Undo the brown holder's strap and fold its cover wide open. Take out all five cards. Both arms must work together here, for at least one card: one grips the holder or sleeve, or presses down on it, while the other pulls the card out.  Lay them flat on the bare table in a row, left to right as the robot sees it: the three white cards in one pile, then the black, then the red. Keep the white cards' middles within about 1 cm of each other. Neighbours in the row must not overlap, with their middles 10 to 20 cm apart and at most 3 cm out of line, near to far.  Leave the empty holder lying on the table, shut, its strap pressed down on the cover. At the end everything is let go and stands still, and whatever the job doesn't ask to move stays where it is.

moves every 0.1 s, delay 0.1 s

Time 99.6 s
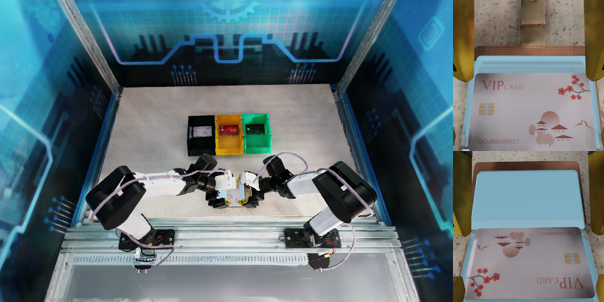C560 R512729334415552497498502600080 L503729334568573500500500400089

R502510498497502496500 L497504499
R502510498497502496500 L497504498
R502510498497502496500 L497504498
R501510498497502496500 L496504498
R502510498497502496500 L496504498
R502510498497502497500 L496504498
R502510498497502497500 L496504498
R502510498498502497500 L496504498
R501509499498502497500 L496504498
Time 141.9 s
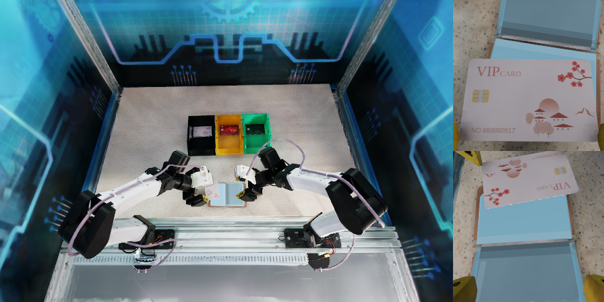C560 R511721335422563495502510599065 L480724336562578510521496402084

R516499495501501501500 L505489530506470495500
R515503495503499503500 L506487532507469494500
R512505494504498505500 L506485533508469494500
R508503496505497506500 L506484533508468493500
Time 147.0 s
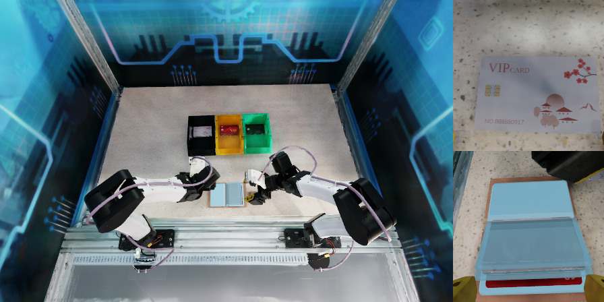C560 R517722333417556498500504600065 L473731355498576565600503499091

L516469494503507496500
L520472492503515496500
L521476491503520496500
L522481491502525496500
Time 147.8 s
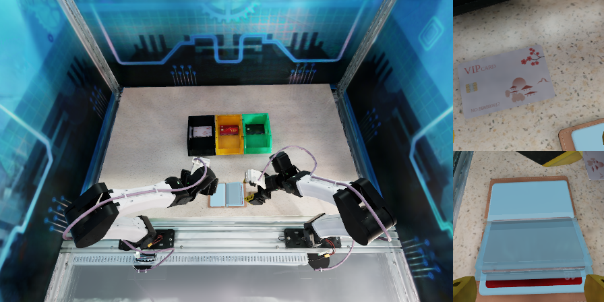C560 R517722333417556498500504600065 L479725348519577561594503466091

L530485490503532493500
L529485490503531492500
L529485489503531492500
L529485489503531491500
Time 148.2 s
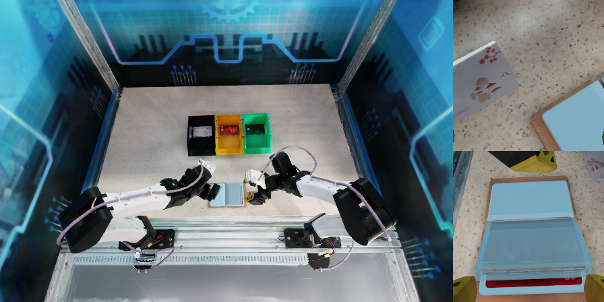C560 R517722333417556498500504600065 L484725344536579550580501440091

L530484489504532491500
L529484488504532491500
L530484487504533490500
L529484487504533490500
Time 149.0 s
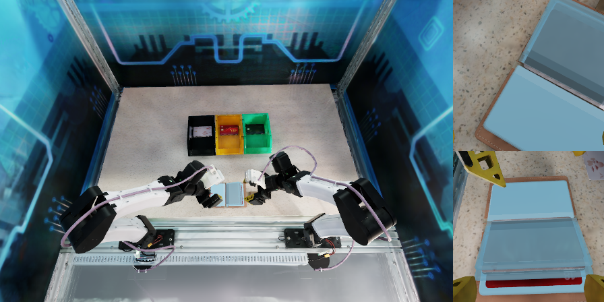C560 R517722333417556498500504600065 L490727336556580523542497409091

L528480495505524488500
L528478497506522488500
L527480498505522488500
L523480500505517489500
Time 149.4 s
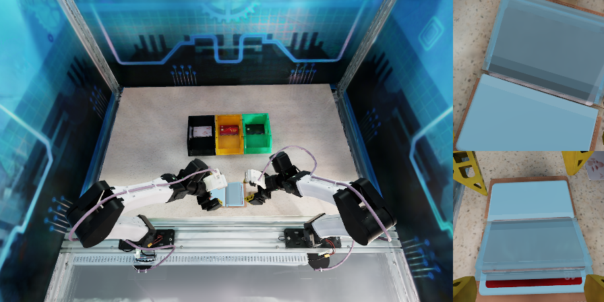C560 R517722333417556498500504600065 L493728333561579511523496403091

L521482501504516489500
L520484501504517489500
L520486501504519489500
L519486500504518489500
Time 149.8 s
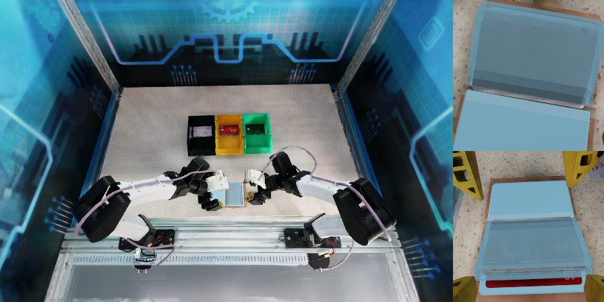C560 R517722333417556498500504600065 L494730333562578504513495401091

L518483501504514489500
L516481501503510490500
L515480503503507490500
L514481503502506491500
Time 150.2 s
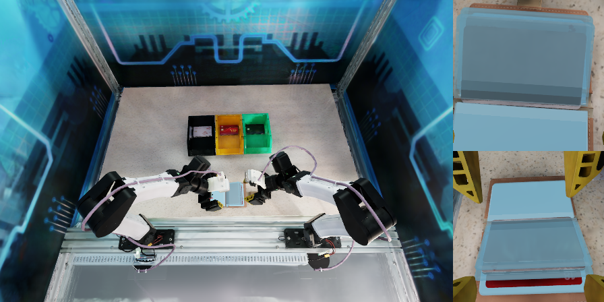C560 R517722333417556498500504600065 L496730332564577500505496400091

L513483503502505491500
L512483503502504491500
L512484502501504492500
L512484502501504492500
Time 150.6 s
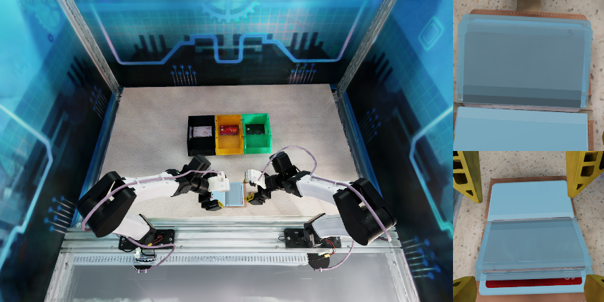C560 R517722333417556498500504600065 L496729332564577500504497400091

L512484502501504492500
L512484502501504492500
L512484502501504492500
L510486502502504492500
L508489502502503494500
L505492502502502496500
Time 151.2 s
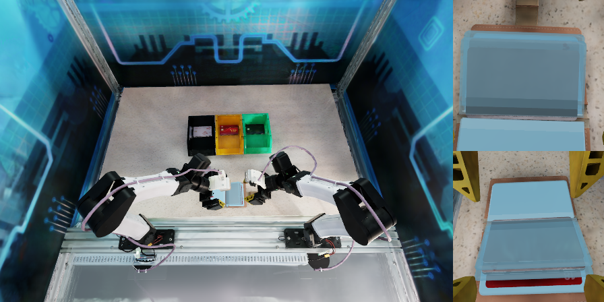C560 R517722333417556498500504600065 L498727332567574498501496400091

L505493502502501497500
L504494502502501497500
L504494502502500497500
L504494502502500497500
L504494502501500497500
L503494502501500497500
L503495502501500497500
L503495502501500497500
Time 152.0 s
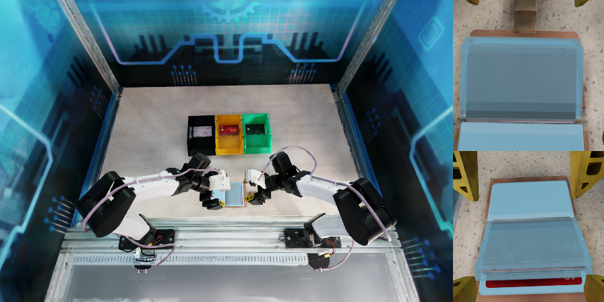C560 R517722333417556498500504600065 L498727332568574498501496400091

L503495502
L503495502
L503495502
R500501500 L510500505504500496469
R500502499 L516506507505500494469
R501503499499500499500 L513511504503500496484
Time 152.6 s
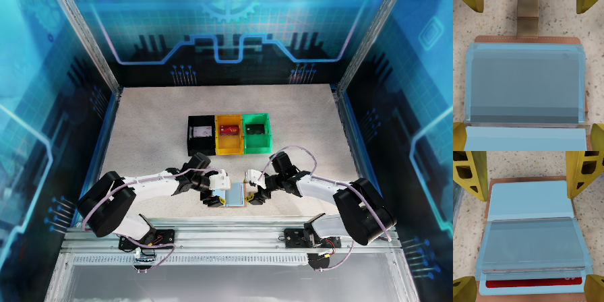C560 R517722333417556498500504600065 L500727335571571500500500400060

R501504499 L506514500500499500500
R500504500498500499500 L501513495
R500505499 L499514493497499503500
R500505499 L497515492497499503500
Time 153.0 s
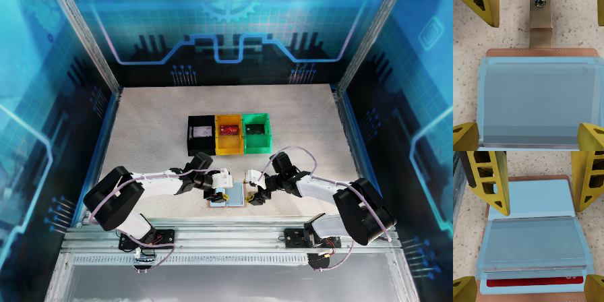C560 R518722333418556498500504600065 L502728336572570501500501400060

R500505499 L496515492496499504500
R501505499 L496514492497499504500
R500505499 L496515491496499504500
R500505499 L492516490495499505500
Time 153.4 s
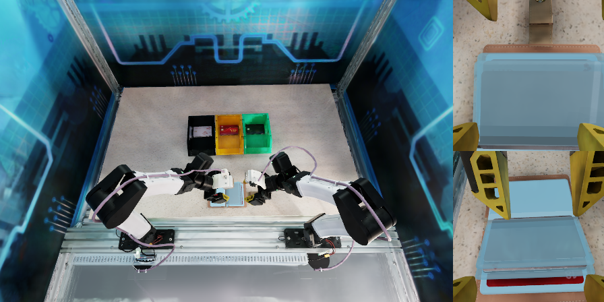C560 R518723333418557498500504600065 L502730336571571500500499400060

R500504500 L489518488495498506500
R500504499 L486519487494498507500
R500504499 L483521485493497508500
R500504500 L485519487494497508500
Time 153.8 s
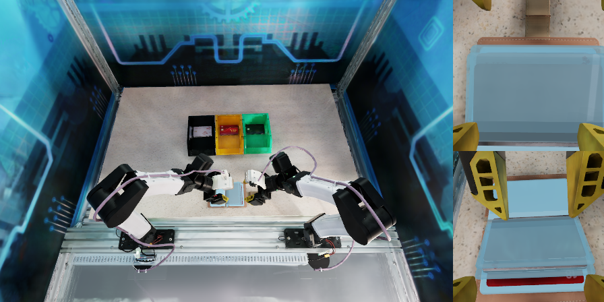C560 R518723333418557498500504600065 L501731335570572499500498400060

R500504499 L483520486493497509500
R500504499 L482520486493497509500
R500504500 L481521486493497510500
R500504500 L481522485493497510500
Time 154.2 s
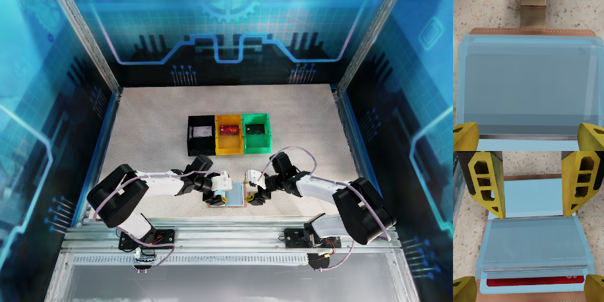C560 R518723333418557498500504600065 L500732334569572498500497400060

R500504500 L479523484492497510500
R500503500 L478524484492496511500
R500503500 L478523484492496511500
R500502500 L480521486493496510500
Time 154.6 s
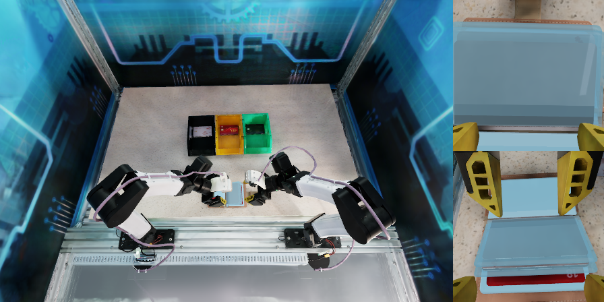C560 R518723333418557498500505600065 L499733333568574497501495400060

L481520487493497510500
L481520487493497510500
L481520487493497510500
L481519487493497510500
L481519487493497510500
L482519488494497509500
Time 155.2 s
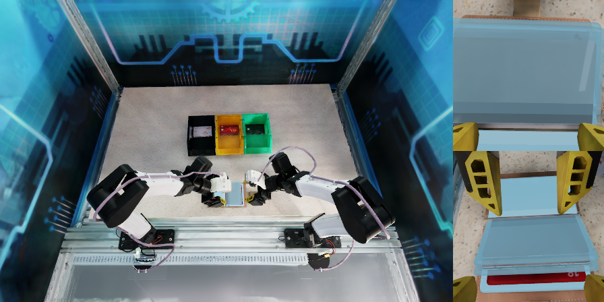C560 R518724333418557497500505600065 L499733333568574497501495400060

L482518488494497509500
L482518488494497509500
L482518489494497509500
L483518488494497509500
L483518488494497509500
L483518489494497509500
L483518489494497509500
L483518488494497509500
L482518488494497509500
L483518489494497509500
L483518489494497509500
L483518489494497509500
L483518488494497509500
L483518489494497509500
L483518489494497509500
L483518489494497509500
L483518489494497509500
L483518489494497509500
R494505504504499503500 L483517488494497508500
R490509506508499505500 L483517488494497508500
R490509506508499505500 L483517488494497509500
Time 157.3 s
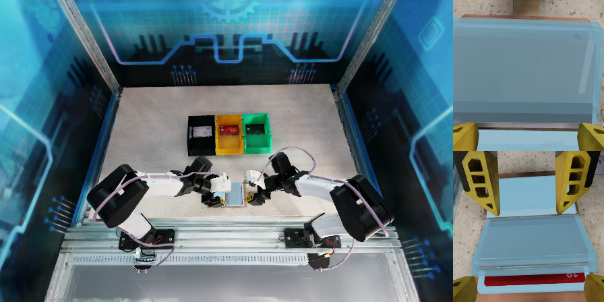C560 R516726335417556499500503600065 L499734333568573497501495400060

R495508501505500503500 L484517488493497509500
R497507498502500501500 L483517488493497509500
R499509495 L483517488493497509500
R500512492497500498500 L484517488493497509500
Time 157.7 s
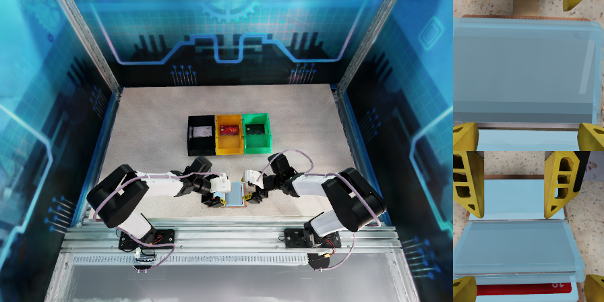C560 R515727336416554501500499600065 L499734333568573497501495400060

R501512490496500497500 L484517488493497509500
R501512491495500497500 L483517488493497509500
R502512491495500497500 L484517488493497509500
R502514490495500497500 L484517488493497509500
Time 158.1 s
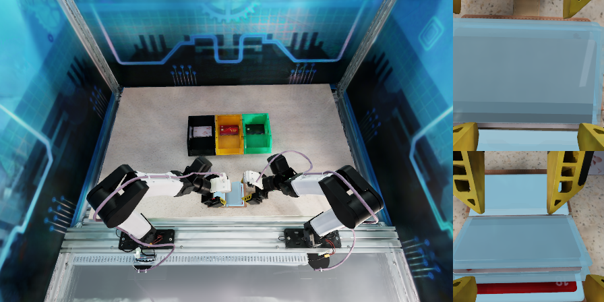C560 R516729336416555499500501600065 L499734333568573497501495400060

R503512491496501497500 L484517488493497509500
R503511490496501496500 L484517488493497509500
R504512490495501496500 L484517488493497509500
R504513490495501496500 L484517488493497509500
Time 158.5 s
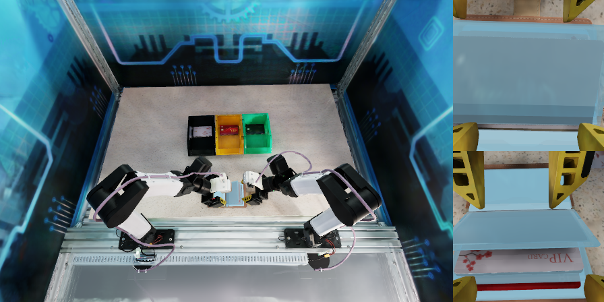C560 R516730336417555499500502600065 L499734333568573497501495400060

R504513490495501496500 L484517489493497509500
R504512490495501496500 L484517488493497509500
R504511490496501496500 L484517488493497509500
R504511490496501496500 L484517488493497509500
R504511490496501496500 L484517488493497509500
R504511490496501496500 L484517488493497509500
R504511490496501496500 L484517488493497509500
R504511490496501496500 L484517489493497509500
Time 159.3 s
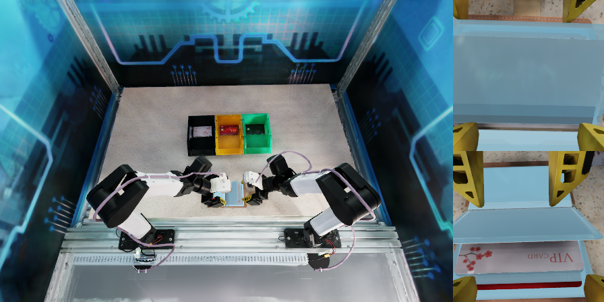C560 R516730335417556499501503600065 L499734333568573497501495400060

R504510491496500496500 L484517488493497509500
R502507493497500497500 L484517488493497509500
R502504495 L484517488493497509500
R502504495 L484517489493497509500
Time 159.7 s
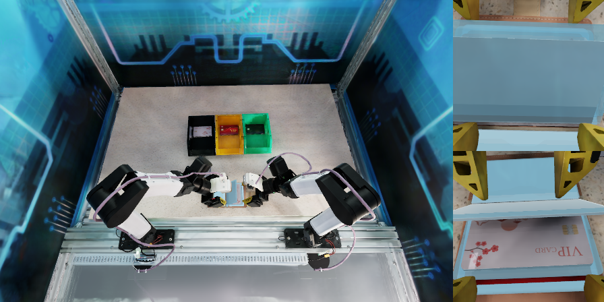C560 R516731334418557499501504600065 L499734333568573497501495400060

R502505495 L484517488493497509500
R502505495 L484517488493497509500
R502504495 L484517488493497509500
R502505495 L484517488493497509500
R502505495 L484517488493497509500
R502504495 L484517488493497509500
R502505495 L484517488493497509500
R502505495 L484517488493497509500
R502505495 L484517488493497509500
R502504495 L484517488493497509500
R502504495 L484517488493497509500
R502504495 L484517488493497509500
R501502496499500499500 L484517488493497509500
R500500497501499501500 L484517489493497509500
R497498497 L484517488493497509500
R494495497 L484517488493497509500
R489494497 L484517488493497509500
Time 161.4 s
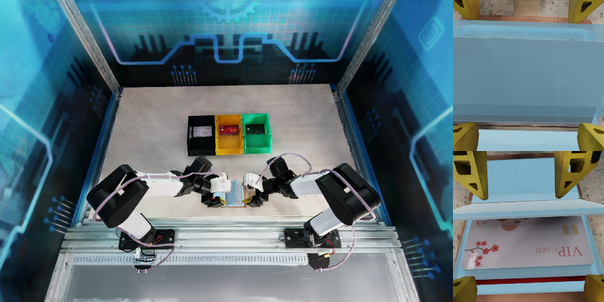C560 R516732334418557499501503600065 L499734333568573497501495400060

R484493498 L484517488493497509500
R481492498 L491506495497499504500
R478490498 L498496502501501498500
R500500500500500500500 L500500500500500500500
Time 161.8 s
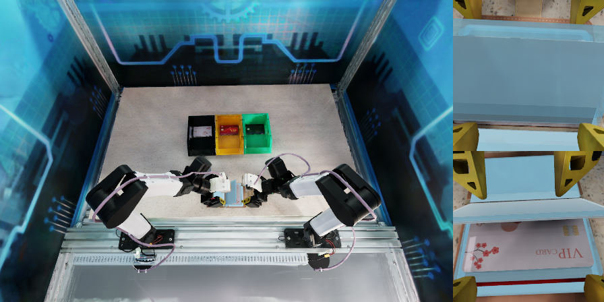C560 R515732334419558500503503600065 L498733333568574497501494400060

R500500500 L500500500
R502499500
R502499500
R502499500
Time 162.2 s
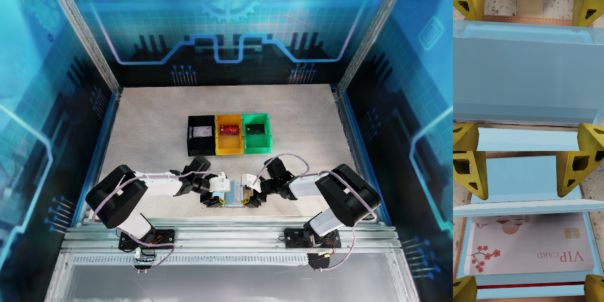C560 R515732334419559500503503600065 L498733333568574497501494400060

R502496500
R503494500
R503491500
R503487500
R501484502501498503500
R499481504503496505500
R493479506504496506500
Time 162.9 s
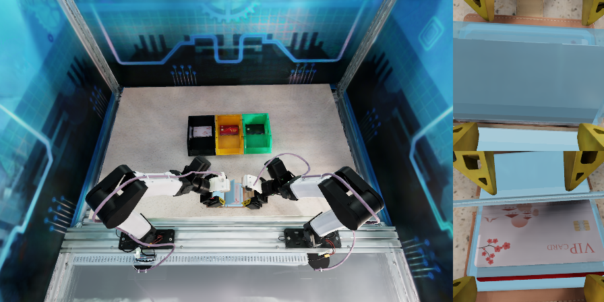C560 R516732332420560498502506600065 L498733333568574497501494400060

R489478507505496506500
R484478509505497506500
R479478510506497507500
R479478510506497507500 L497499500
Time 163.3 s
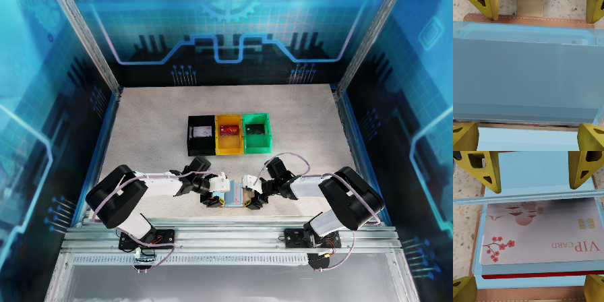C560 R515731331421561497502508600065 L498733333567574497502494400060

R478478510507497507500 L494499500
R480479510507497507500 L494492500
R481479511507497507500 L494484499
R482480512507498507500 L482480499501501496500
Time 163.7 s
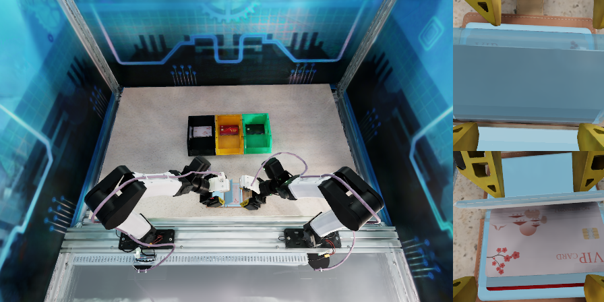C560 R513730330420560495499507600065 L495733332565576497503493400060

R484482513506499507500 L471476501502502491500
R487483514505500506500 L477478502503503489500
R487484514505500506500 L478477498504507485500
R487484514505500506500 L478475495505509481500
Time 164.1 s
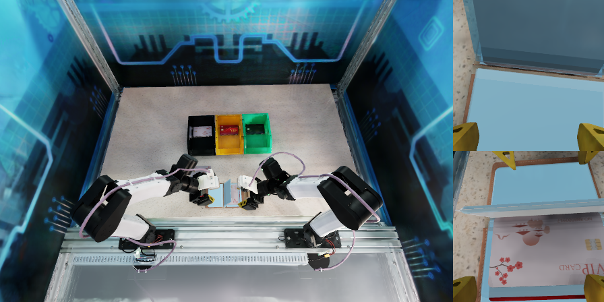C560 R511730330420559495499507600065 L485731334566575501509493401060

R488484514506500505500 L483476496505509482500
R481479514506500505500 L488475495506510481500
R474473514506500505500 L492475494506511481500
R467473515506501505500 L496478494505510484500
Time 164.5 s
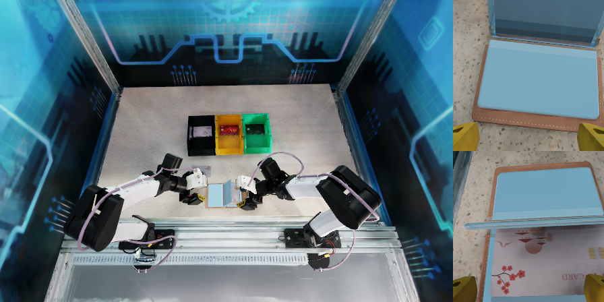C560 R507727330419558493496506600065 L476728335574568502509493401060

R466478516505503504500 L502479494506509486500
R466488516504504503500 L509481494506510488500
R465492518505504504500 L509482496506508489500
R465495520507504505500 L508483498505507490500
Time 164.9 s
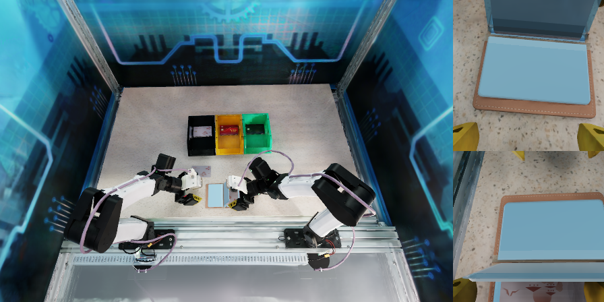C560 R500729328421560491495509599065 L475727334576565501506494400060

R466496521508504506500 L508483499505506490500
R480481522508504507500 L508483499505506491500
R496469521507505506500 L508483500505505491500
R515465520506504506500 L515482500505505491500
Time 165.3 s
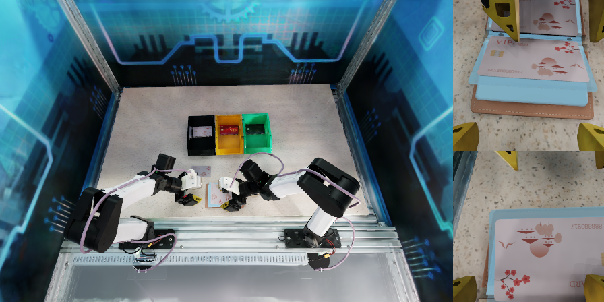C560 R495729329420559492496507600065 L475727333576565500505494400060

R528463519506504507500 L523481500505505492500
R532471515505502507500 L526481501505505492500
R534485505503499505500 L535482506506503496500
R531492500503496504500 L542483511507501500500
